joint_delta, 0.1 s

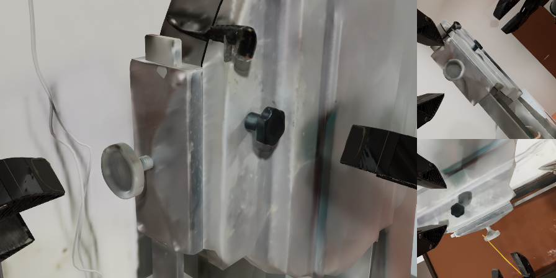R joints -10 -110 -60 -152 17 20 79, 348 -168 556, 100 -1 0, 1 89 45, 56. L joints -108 27 -55 -45 -51 -77 21, 503 -3 524, 1 -100 2, 67 -1 -74, 71. Camera 188 157 695, 65 -68 -35, -72 -69 0

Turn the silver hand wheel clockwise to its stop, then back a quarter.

done
